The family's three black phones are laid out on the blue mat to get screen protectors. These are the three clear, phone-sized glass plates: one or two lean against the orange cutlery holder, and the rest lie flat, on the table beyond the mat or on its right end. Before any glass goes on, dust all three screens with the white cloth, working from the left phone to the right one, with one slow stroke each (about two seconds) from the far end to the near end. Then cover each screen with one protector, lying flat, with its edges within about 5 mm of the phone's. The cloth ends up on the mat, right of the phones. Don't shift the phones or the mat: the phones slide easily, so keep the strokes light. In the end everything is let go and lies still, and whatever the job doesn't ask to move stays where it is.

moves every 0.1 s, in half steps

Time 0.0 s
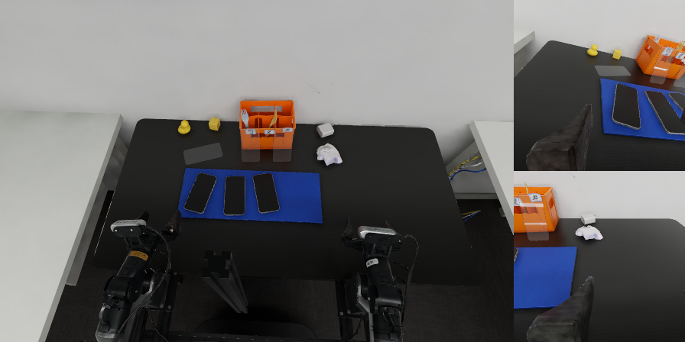C560 R577697321511538592599497489100 L430695327516533593596474492100

R500500504495500503500
R499502507490500503500
R497500517479502506500
R496490527471502510500
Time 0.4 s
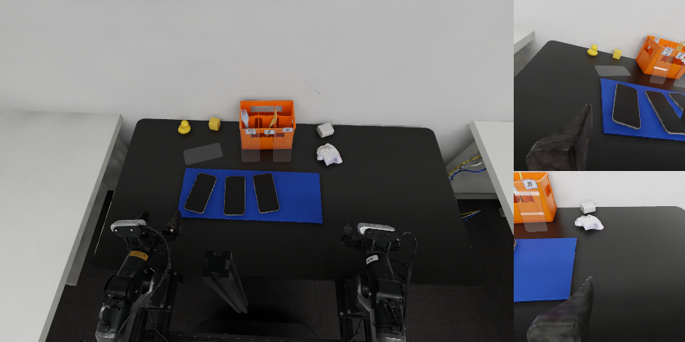C560 R577700321510548587599499489100 L430695327516533593596474492100

R493486535466502513500
R493486539463504512500
R493492544462506513500 L507502505496502500500
R493498544457508513500 L513502513488504499500
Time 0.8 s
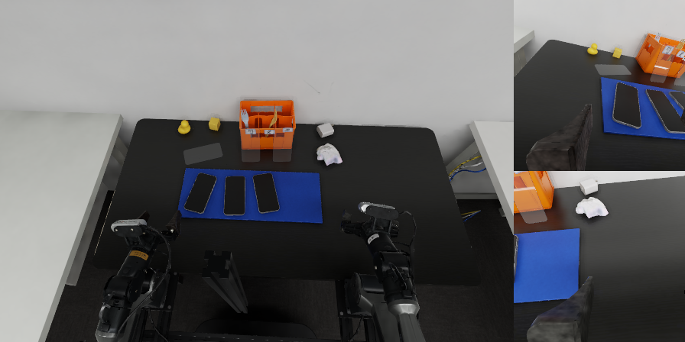C560 R575699327506567574599506487100 L431696327517536592596475492100

R493502553456512511500 L529502530478510500500
R492504560456514511500 L542494544472514498500
R490506568462518510500 L556490557476516497495
R490508573468522507500 L563490562479516497495
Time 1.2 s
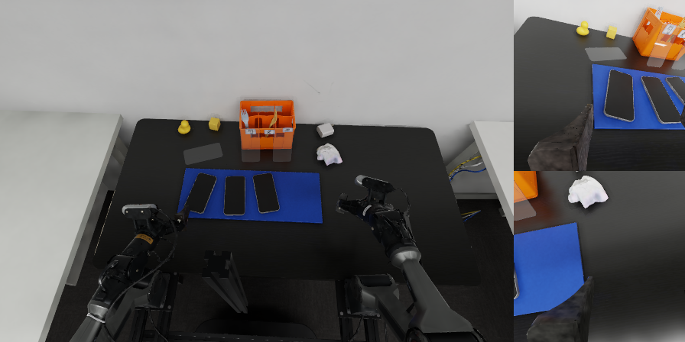C560 R574700337505583555597509477100 L437698333525552582596473488097

R493508562475520504500 L556492557485512496500
R494508559480520501500 L557494559490510498500
R493508562482522500500 L558498562495508498500
R491508567484524499500 L566498568497508499500
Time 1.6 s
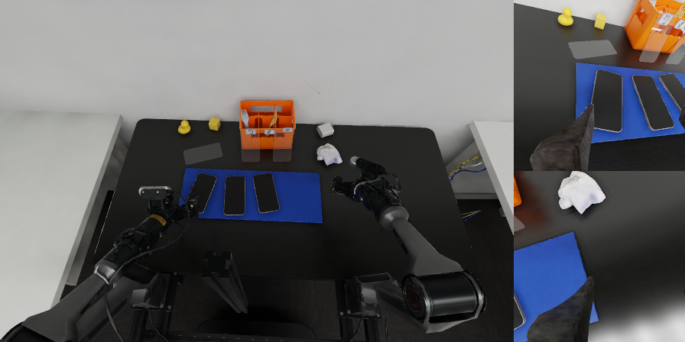C560 R572702347509590542593507464100 L446699341530559575595472484095

R496506549488520499500 L551494553502506499500
R496506549492520497500 L551494553504504500493
R497508555493524495500 L556500557506502504493
R493510566493528495500 L561502568509500504500
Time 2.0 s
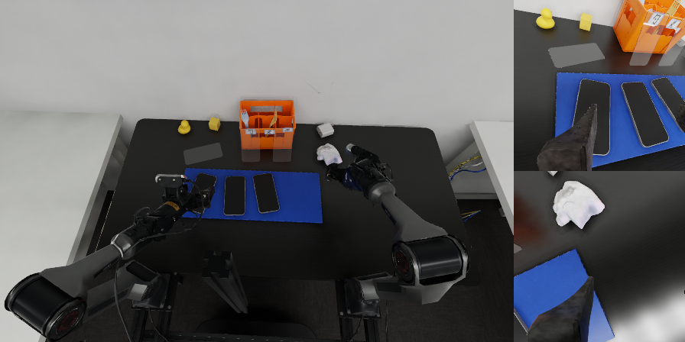C560 R570704357515592536588505452100 L456700350534559573594472479089

R497506551496522496500 L543498554509498504500
R496508549497522495500 L543502554509496504500
R496508554499524494500 L552502559512496505500
R496510563498528492500 L558504567513496509500
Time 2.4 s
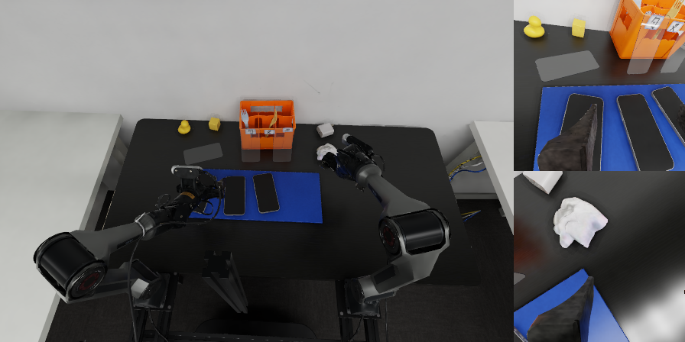C560 R569706366521592532581503441100 L464702359531558576595477479089

R498506548501522493500 L543502554512496505500
R498506546503522492500 L545502553514494506495
R498508548504524491500 L551506557515492508495
R498510557504528491500 L559506564519488511500
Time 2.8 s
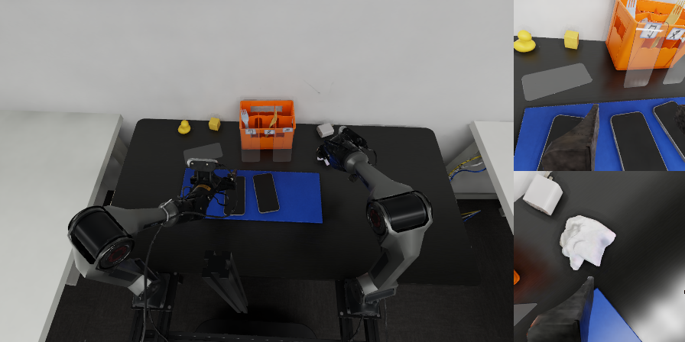C560 R568707375527591530572502431100 L472704368526554580596483480085

R498506546505522493500 L544504552515490508500
R499506543507522492500 L541504551518488509500
R498508546509524491500 L547508557521486510500
R498508553509526491500 L556510561522484512500
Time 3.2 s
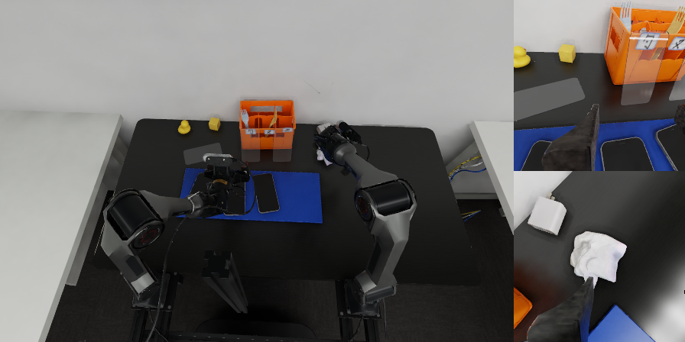C560 R566710382534589530562503422100 L480706377518547586598490485085

R500506540507520492500 L541506546517486507500
R500504536508518494500 L534504541516486505500
R500504531508518494500 L532504537516486505500
R500502531510518493500 L532504537516486505500
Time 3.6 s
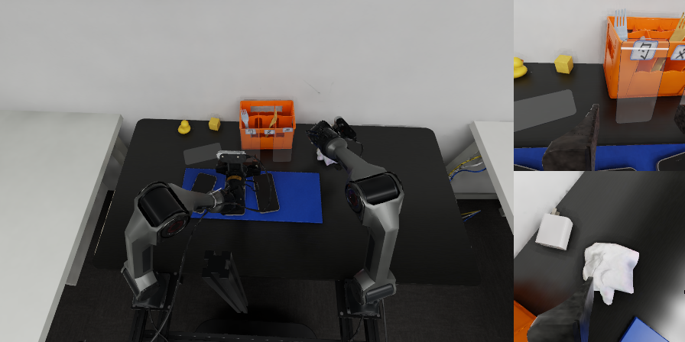C560 R565711389538587530553505416100 L486708384510540591599494491085

R502502526507514492500 L527504531513488504500
R503500523505512493500 L522502525511490504500
R505498518504510494500 L518500518508492503500
R503498514504508496500 L516500514508492503500
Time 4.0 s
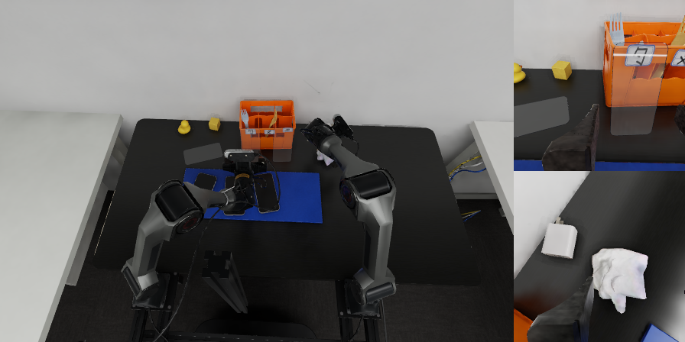C560 R565712392542586530548507413100 L490709388505536593600497496085

R504498512504508496500 L513500513508492503500
R504498512504506494500 L513500513508494503500
R503498514504506494500 L513500512505494502500
R505498513504506494500 L513500512505494502500
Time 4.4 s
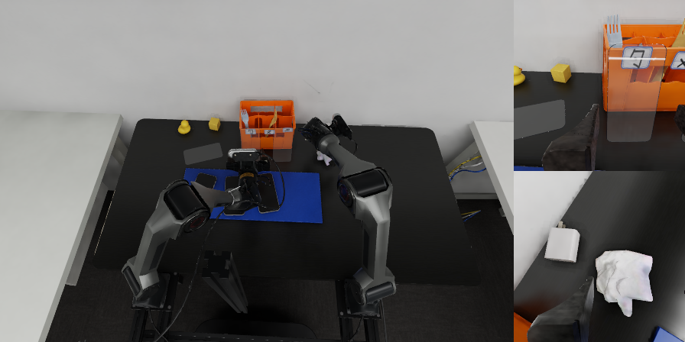C560 R565713394543585530545509411100 L492710390502533594600498499085

R505496509502504495500 L510500506505496502500
R504496504502502495500 L506498504
R504496503 L503498501
R504496503 L503496501
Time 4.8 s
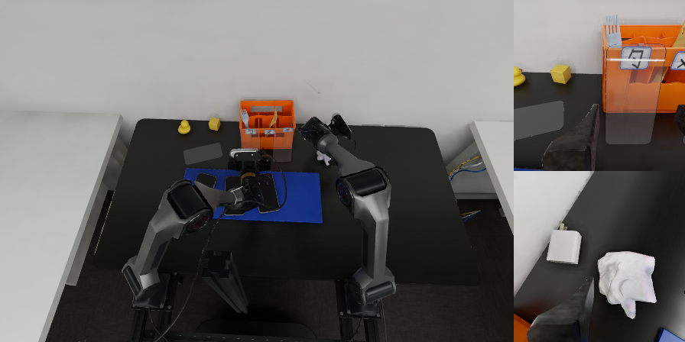C560 R565713395544585530544509411100 L492710391500532595600499500085

R505496502 L504496500
R505496502 L504498500
R503496501 L503498501
hold
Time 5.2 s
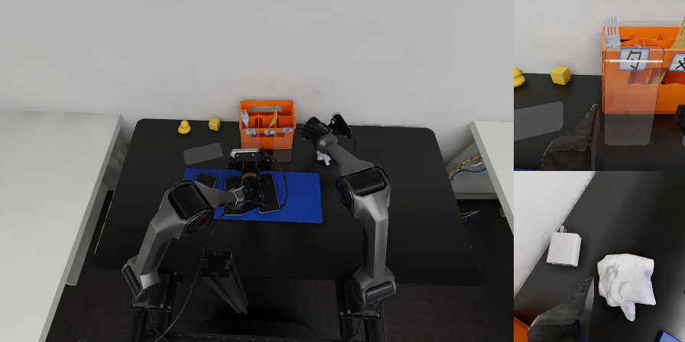C560 R565712395545584530544508411100 L493710391500531595600499500085

hold
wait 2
R499506503496500500500
R499510507494500501500
R500522509489500501500 L500502504
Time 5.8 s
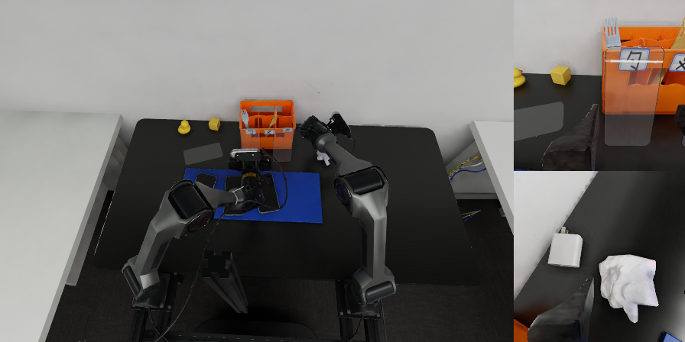C560 R565713396546584530544507410100 L493710391500531595600499500085

R497534508485498501500 L500502509
R498542505487498500500 L497506517502500499500
R501542502489500501500 L496508522
R503536501492500502500 L495508525
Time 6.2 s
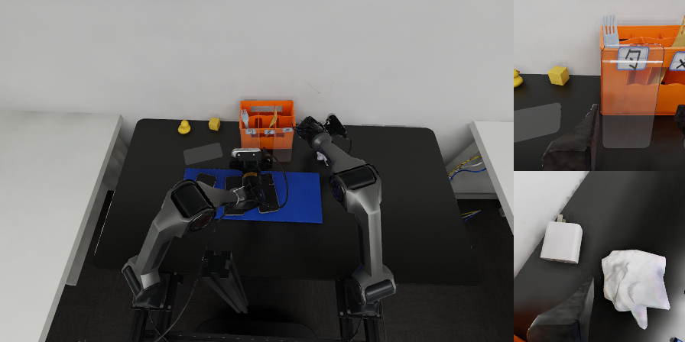C560 R564719397547585525545502411100 L493711393500530595600500500085

R503530501 L495506525501500497500
R502524499 L496506522
R501522502 L499506521
R501522502 L501508520
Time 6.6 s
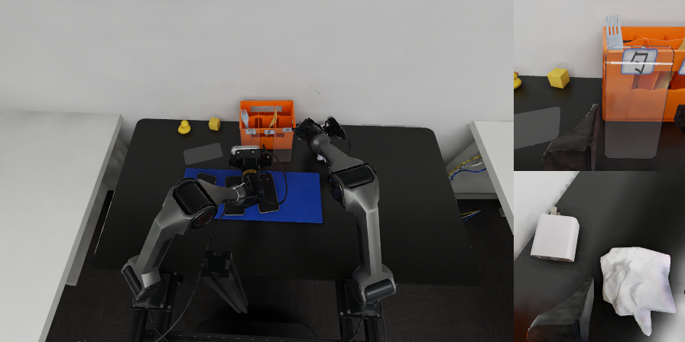C560 R564722397547585523545499411100 L493712396499529596600499501085

R501518502 L501506515
R501518502 L500506513
R502520499 L498506514
R504518498 L499504512
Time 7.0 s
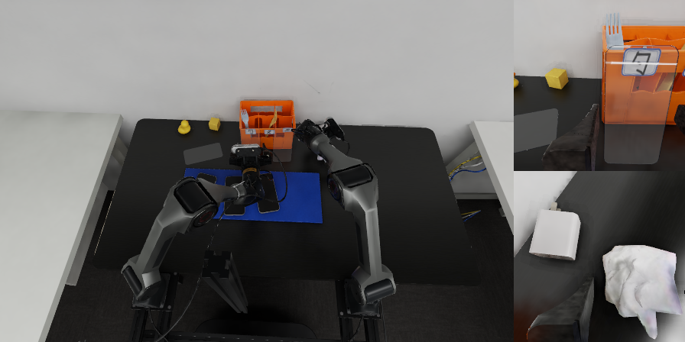C560 R564724397547585524545500411100 L493712397500529596600499501085

R504514498 L499504507
R504512498 L498504505
R504510498 L500504504
R504510498501500502495 L500504504500500500495
R505510497501500502495 L500504504499500498495
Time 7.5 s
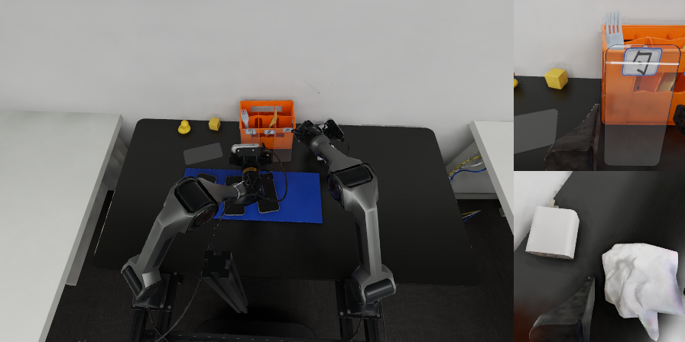C560 R564725397546586523545500411097 L493713398500529596600499501081

R506506499501500502492 L499502503499500498492
R504500500500500500492 L499500503499500498492
R501496502500500500492 L499498503500500500492
R499496503500500500492 L500498500502500499492
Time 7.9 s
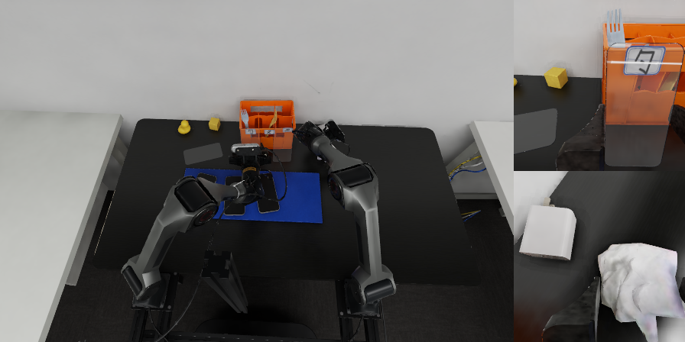C560 R565726397546586523545500411085 L493713398500530595600498501070

R499496503500500500492 L500498500502500499492
R498496501500500500492 L500498500500500500494
R499496503500500500495 L499500498500500500495
R499498503500500500495 L497500499501500502495
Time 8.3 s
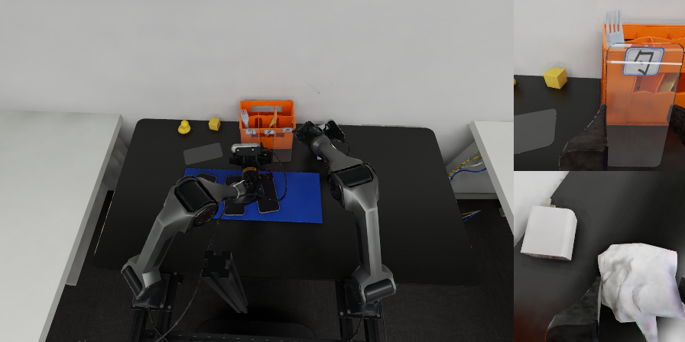C560 R565726397546586524545501411084 L493713398500530596600498501068

R500498500500500500506 L498500501501500502506
hold
hold
hold
R501490497 L497492495
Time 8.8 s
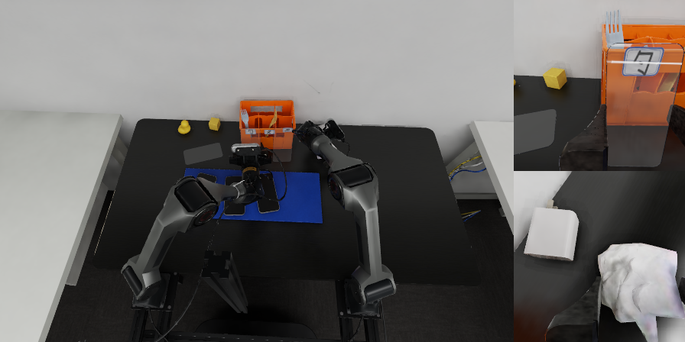C560 R565726397546586524545501411084 L493713398500530596600498500068

R501480497 L497484490
R491462491498496501500 L491472478498502501500
R479444486498490501500 L485458470496502500500
R459442472495478503500 L463464463487508500500
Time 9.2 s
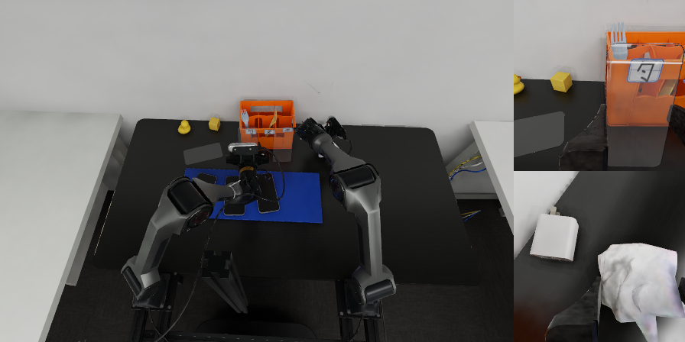C560 R564720396546586524547499412084 L490708396501530595600499500068

R443450457490470503500 L447476457478514500500
R447470457490472503500 L455492464480514501500
R447482457490472503500 L445500472479512502500
R447486457492472502500 L437502473478514500500
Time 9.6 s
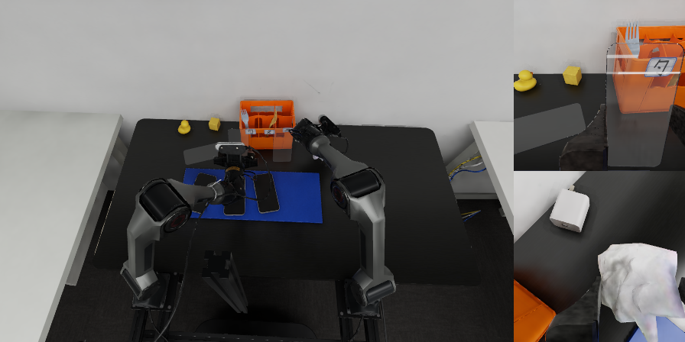C560 R556714390541587526561495421084 L481706390506541591600499493068

R441484458492468502500 L428504469473516500500
R452488473495476503500 L451502478481512498500
R450490476496476504500 L452504475481510498500
R446492473496474504500 L443506471479508497500
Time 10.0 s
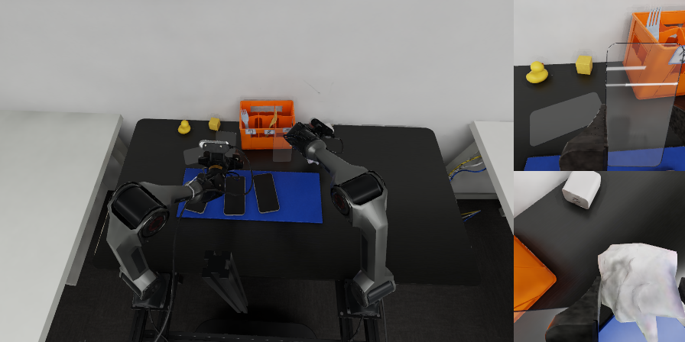C560 R549711385538588528570492429084 L470706386511551585599498488068

R440490470496470504500 L429508466474508497500
R450492476498476505500 L446506473480506497500
R446492478498474505500 L445506472480506497500
R443492475498472505500 L439508468479504497500
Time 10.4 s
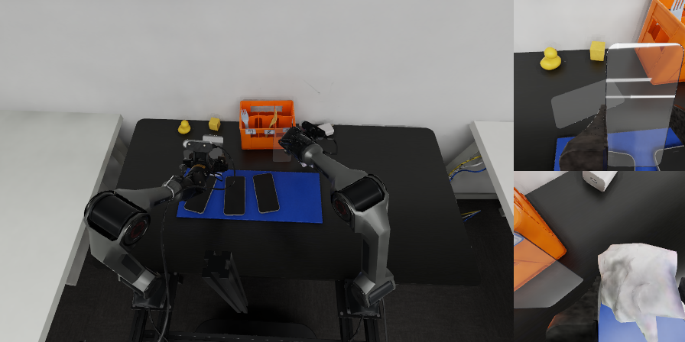C560 R542709381533589531579491440084 L459706382514560579599496485068

R436492472496468504500 L428510465475504499500
R446494478498474505500 L445508472481502498500
R444496479498474505500 L447508471479502499500
R440496479498472505500 L437508469478500500500
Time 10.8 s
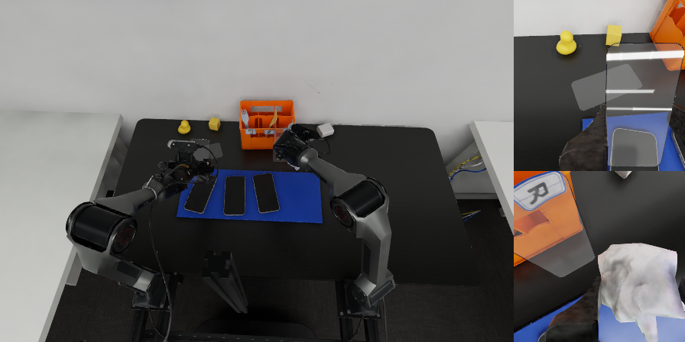C560 R534708377528590533587491452084 L448707379514568572599494486068

R433494478498468505500 L427510463474500502500
R444496481498474505500 L447508471480500501500
R442498482498474505500 L448510468479498502500
R436498483500472504500 L439510468474496502500
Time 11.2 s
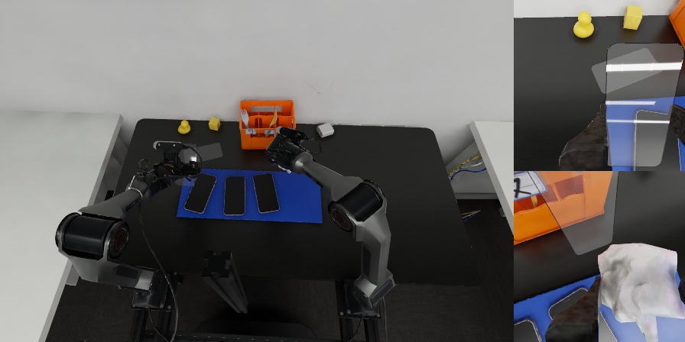C560 R526707374522591535593490465084 L437709374512576563599494488068

R426496482500468504500 L426512464470494502500
R437496487501474506500 L444504474479496502500
R432496490502474508500 L447502475479496502500
R424498491502470508500 L438502475477496503500
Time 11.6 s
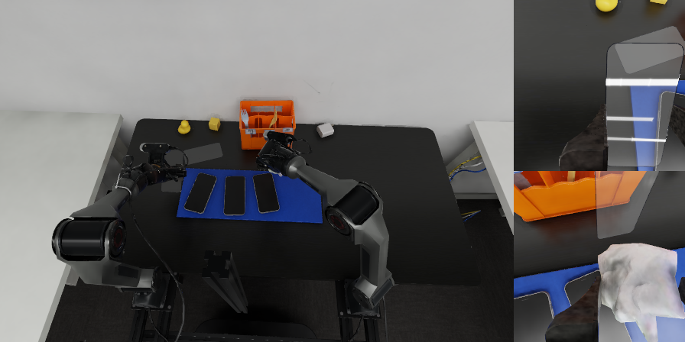C560 R518707372516591537597491479084 L426710369509585552600495492068

R414498490502466508500 L427504470471494504500
R402502489502464508500 L426508468468494503500
R396506490502462508500 L426514465464494505500
R400506492502464508500 L432516467466494504500
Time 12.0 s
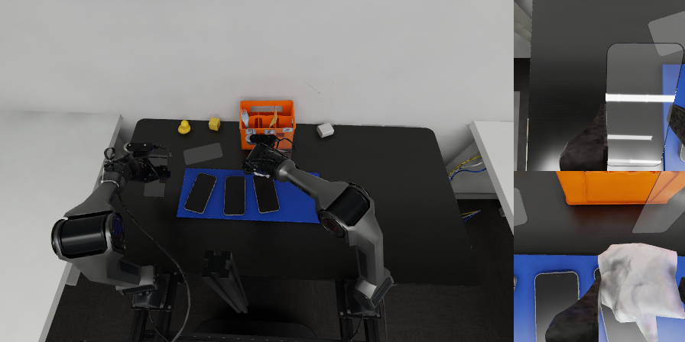C560 R504707370507591540600493498084 L412711365504592538600497497068

R401510494502464508500 L440514470466494504500
R400510497504466507500 L444512473468494503500
R395510497505466509500 L445512472469494500500
R422508497504476507500 L464510478478496500500
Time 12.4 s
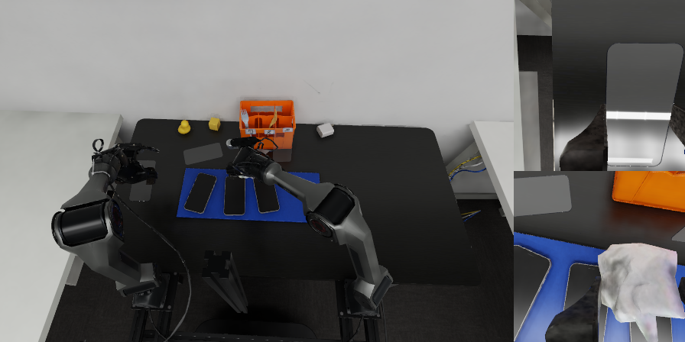C560 R490709370499591541599494516084 L402713361500597523600500500068

R423508499505476509500 L478508484484496499500
R416510502505474509500 L485506488486498498500
R400512506505470511500 L483504488486496498500
R418510501505476509500 L488502490490498498500
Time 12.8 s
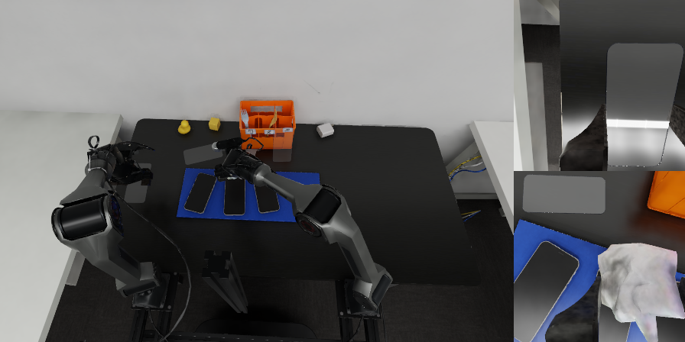C560 R479711371491590542596496528084 L399713359499599517600501501068

R418510501505478511500 L495502491493498499500
R415510505508478512500 L502502495
R411512507508476512500 L503502496
R419510503508478512500 L504502498
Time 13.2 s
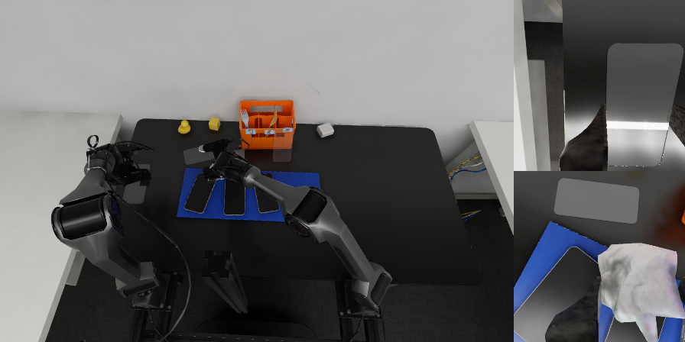C560 R468714372484589543592497539084 L398713359499599515600501501068

R431510501505482511500 L505502497
R442510500505486511500 L504500498
R449508501505488509500
R455506500505490509500
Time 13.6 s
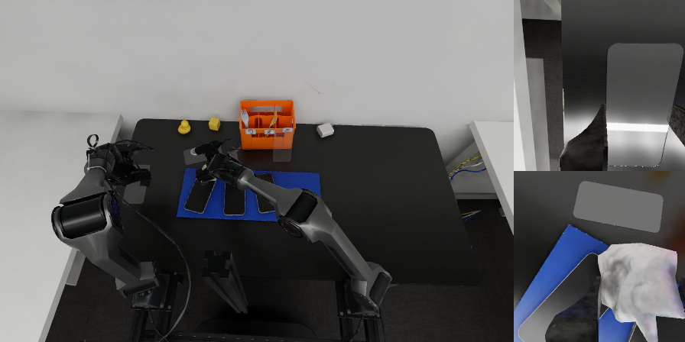C560 R462717373480588544589498545084 L398713359499599514600501501068

R459502498505492509500
R463502498505492509500
R465500497504492507500
R468502498504492507500
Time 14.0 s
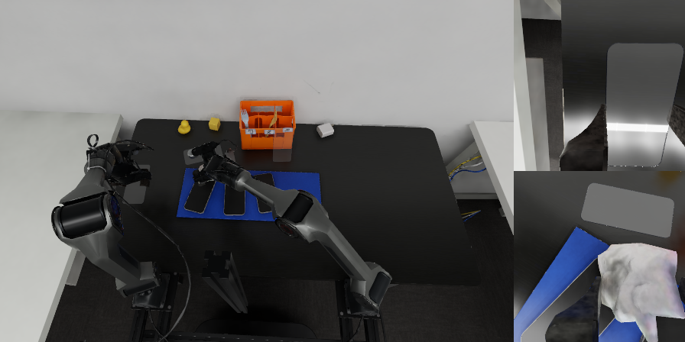C560 R459718373478587545588498547084 L398713359499599514600500501068

R470504497502494508500
R475504495502496508500
R478500496502496508500
R479496495502496508500
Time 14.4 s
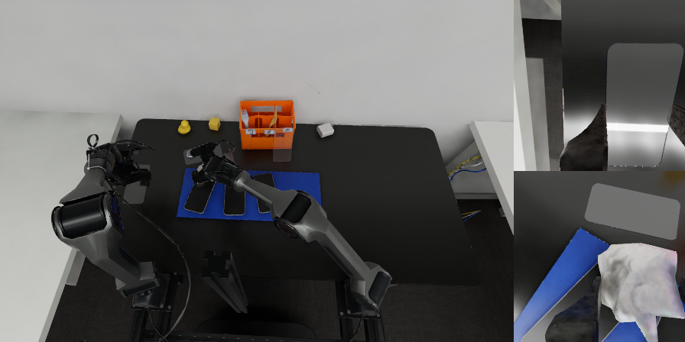C560 R457719373477586545588499548084 L398713359499599514600500501068

R482498496501496506500
R484498495501498506500
R484498495
R487498496
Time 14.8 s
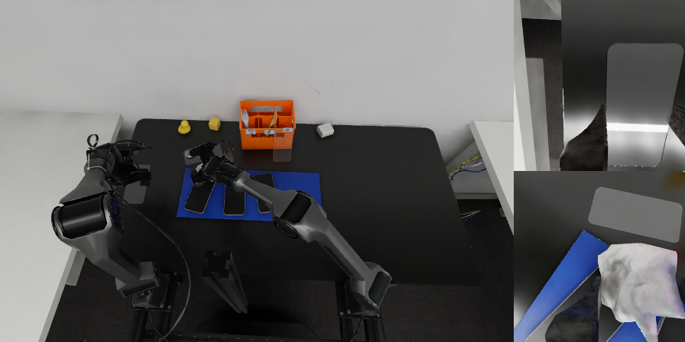C560 R456719373475586545587500549084 L398713359499599514600500501068

R491500496
R496502497
hold
hold
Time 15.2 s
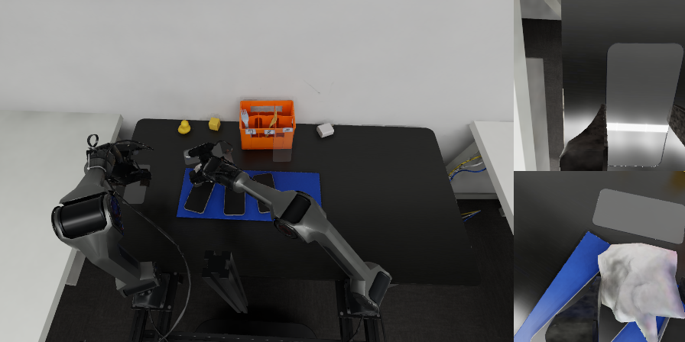C560 R455719373473585545587501550084 L398713359499599514600500501068

hold
R498514496
R496526493499500498500
R495532489
R494532488
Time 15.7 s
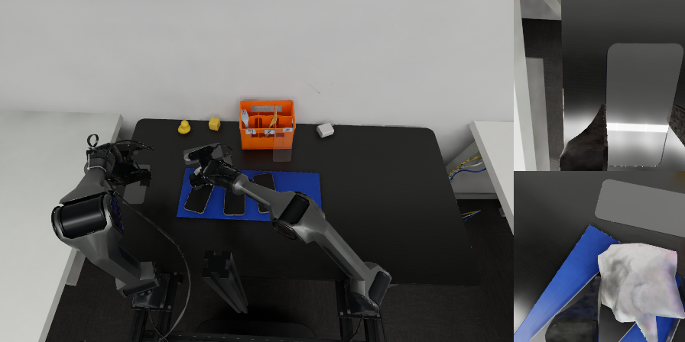C560 R454723371474586544587502549084 L398713359499599514600500501068

R495520485
R494508479
R490508467
R486510455
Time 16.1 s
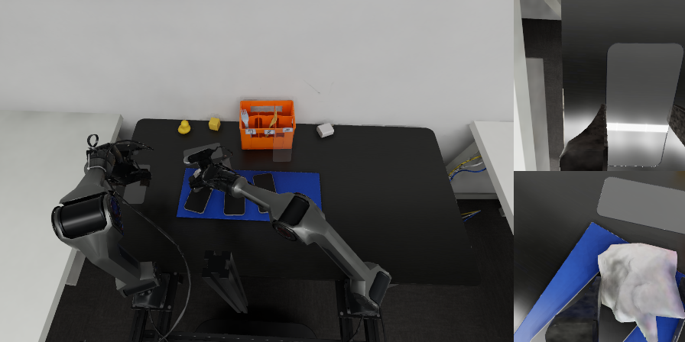C560 R454723370473585546587501549084 L398713359499599514600500501068

R486510446
R485510445
R488512445
R489510447
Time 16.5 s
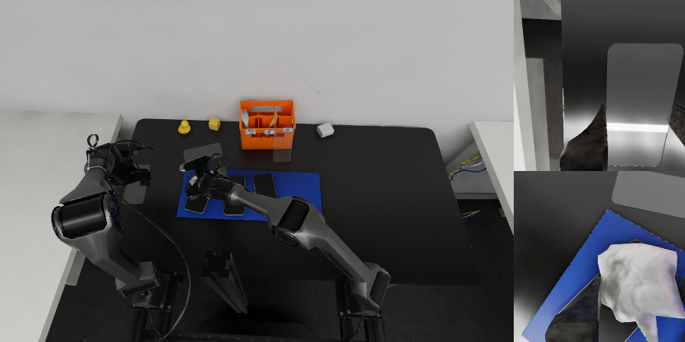C560 R452723363473585546587501549084 L398713359499599514600500501068

R490510449
R489510447
R489510447
R489510447
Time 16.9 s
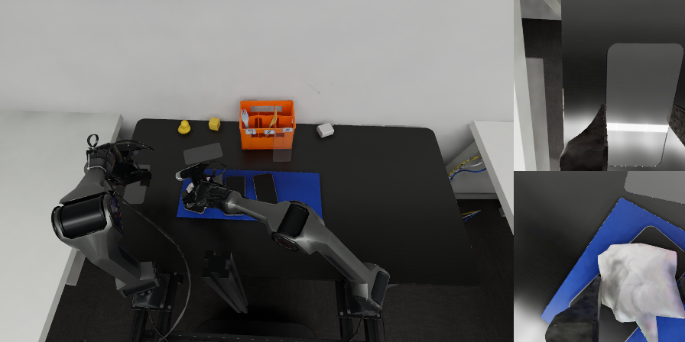C560 R450723356473585546587501549084 L398713359499599514600500501068

R490510449
R490510449
R492510448
R492510448
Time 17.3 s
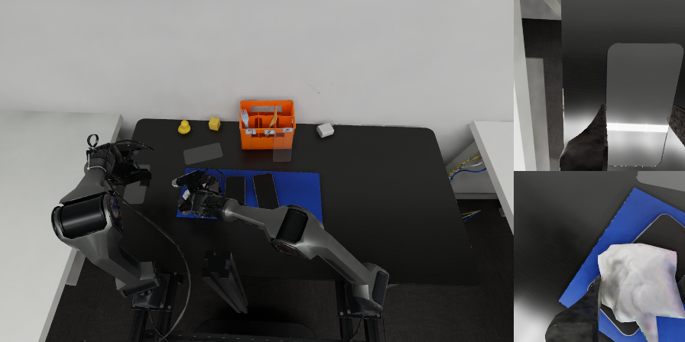C560 R447723350473585546587501550084 L398713359499599514600500501068

R493510447496500496500
R493510447
R495510446497500495500
R498510447
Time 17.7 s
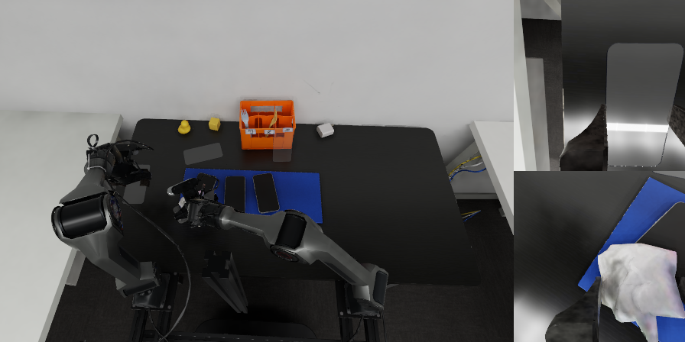C560 R445723343472585545586502551084 L398713359499599514600500501068

R502504459
R504496473497502495500
R515482490497504495500
R523466502497504495500
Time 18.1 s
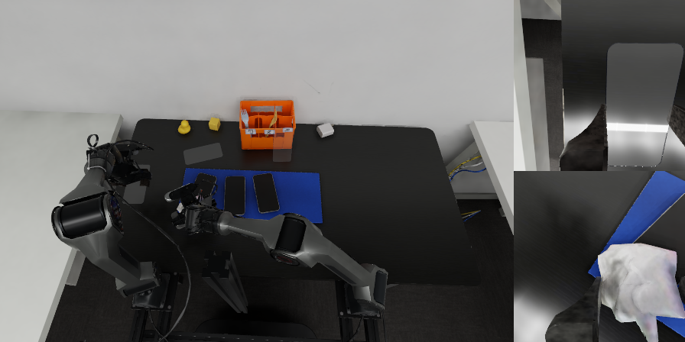C560 R445723339473586544586501550084 L398713359499599514600500501068

R541460524
R557458545
R550470546
R553480556
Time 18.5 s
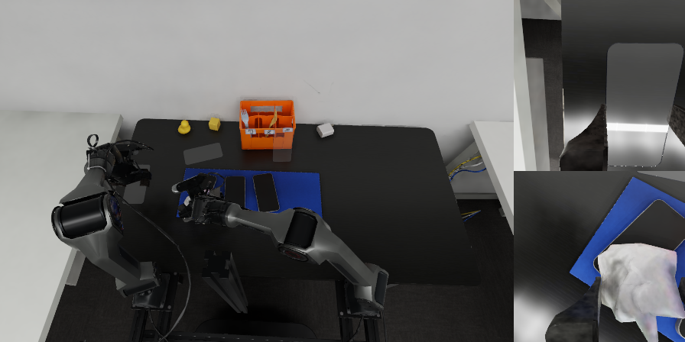C560 R452718344475586543587501549084 L398713359499599514600500501068

R557486559
R560486561
R565488566
R566488568
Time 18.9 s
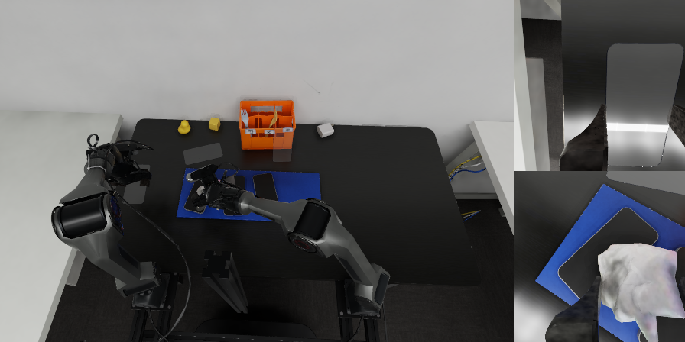C560 R462717353475587543587501549084 L398713359499599514600500501068

R564490564502500499500
R561492563
R556494557503502501500
R549496549
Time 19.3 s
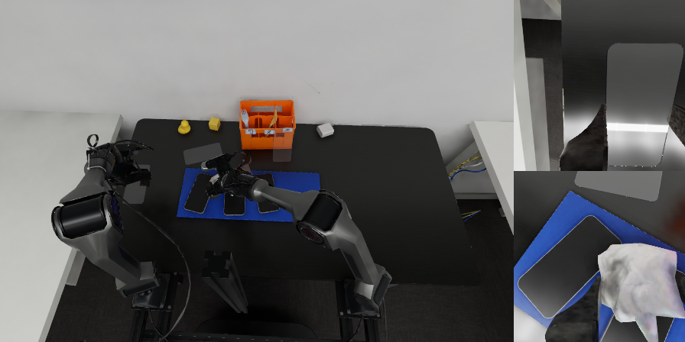C560 R471718362476587543588501548084 L398713359499599514600500501068

R541496542
R526494529
R521494523
R520496521
